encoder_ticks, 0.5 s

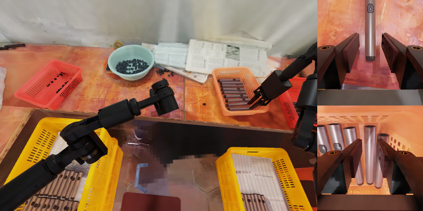R joints -34 46 115 -41 21 116 66, 644 -535 65, -2 9 -100, -100 -10 1, 24. L joints -7 106 -43 -29 -38 88 -73, 639 -27 60, 46 1 -89, 15 -99 7, 35. Camera 167 -51 751, 53 4 -85, 9 -100 0
1667,2574,3358,1584,2285,3371,2804,24,1971,3253,1559,1722,1611,3047,1217,35

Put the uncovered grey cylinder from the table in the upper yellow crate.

1682,2584,3353,1636,2276,3324,2796,25,1994,3253,1639,1752,1587,2974,1207,37
